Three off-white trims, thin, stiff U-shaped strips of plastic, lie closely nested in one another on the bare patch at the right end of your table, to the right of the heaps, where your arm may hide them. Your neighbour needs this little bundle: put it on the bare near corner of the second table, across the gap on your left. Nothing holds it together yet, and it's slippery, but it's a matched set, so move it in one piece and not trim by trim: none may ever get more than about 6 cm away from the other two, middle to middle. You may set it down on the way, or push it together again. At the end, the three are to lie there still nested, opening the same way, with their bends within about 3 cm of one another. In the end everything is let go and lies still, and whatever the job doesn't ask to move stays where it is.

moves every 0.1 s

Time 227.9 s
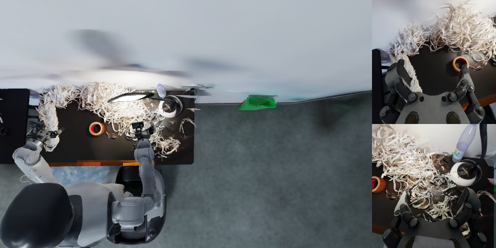C584 R431823283485559579599503516121e445817161 L290814285523557579595503470121e301812169

R506502501499496498500
R511504502498493495500
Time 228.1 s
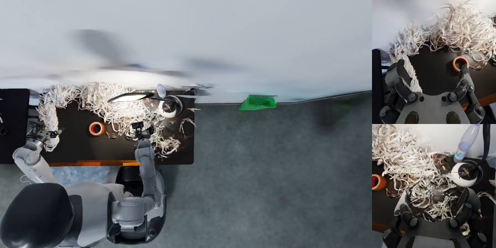C584 R432824283483560578598502520121e446816162 L290814285523557579595503470121e301812169

R522508505497489491489
R526509506497486489489
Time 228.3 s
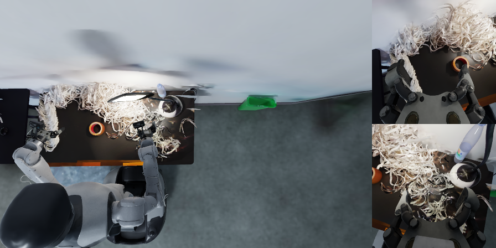C584 R435826284479563575595496530115e452815164 L290814285523557579595503470121e301812169

R532510507497486488486
R530510506496485489492
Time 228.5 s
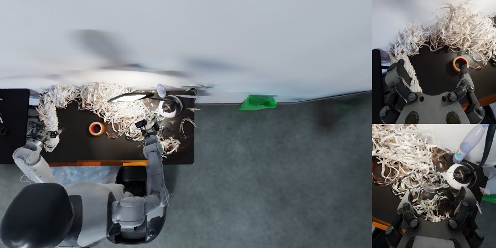C584 R440828285476567570591490541107e458813166 L290814285523557579595503470121e301812169

R531510506496485489489
R532509507496485488492
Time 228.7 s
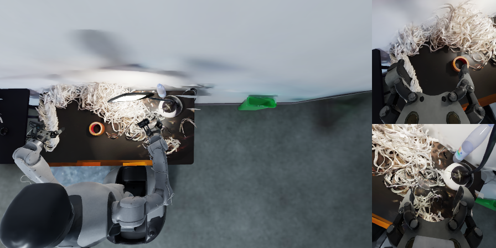C584 R446830285473571565584485551100e465811170 L290814285523557579595503470121e301812169

R531509507496486488488
R530509507496485488492
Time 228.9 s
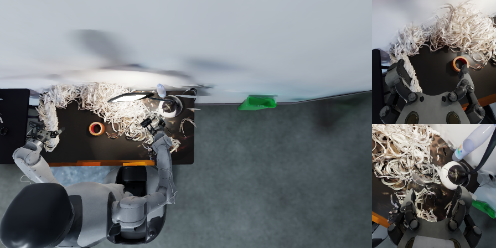C584 R450832286472574562579481558095e469808172 L290814285523557579595503470121e301812169

R529510507496485489488e534476516
R529509507497485489492e535472516
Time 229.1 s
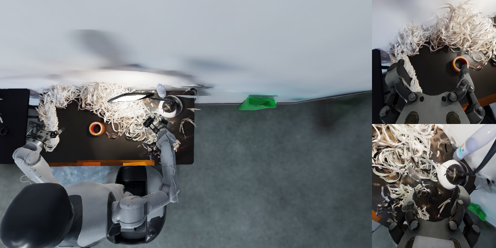C584 R456834288471578555567476570086e477803176 L290814285523557579595503470121e301812169

R531510506496485488489
R530510506496485488492
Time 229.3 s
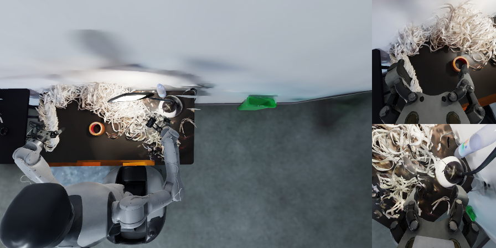C584 R461837288471582549556473578080e482798179 L290814285523557579595503470121e301812169

R529508507497485489488e523472519
R529508507496485489492e534456519
